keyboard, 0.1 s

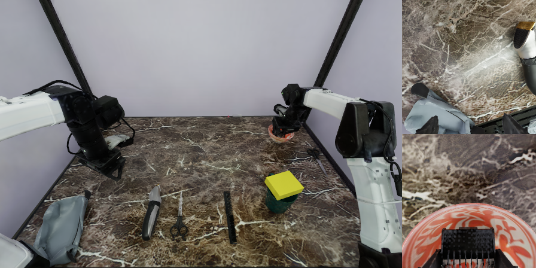R 364 531 633, -1 95 31, 100 -1 6, 48. L -280 430 328, -1 100 -1, 89 0 -45, 63. Camera 581, -1 65 76, 100 1 0

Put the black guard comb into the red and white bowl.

R> x13
